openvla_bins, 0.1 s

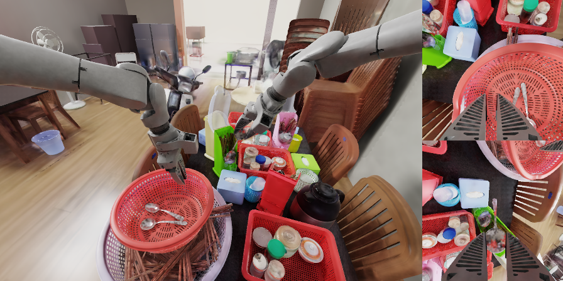R 126 -28 717, -31 46 83, -90 -41 -11, 41. L -107 148 643, 16 76 63, -8 64 -76, 20. Base. Camera 746, 1 -81 -58

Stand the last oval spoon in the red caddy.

128 126 129 133 126 122 0 124 131 128 127 129 131 42 128 128 128
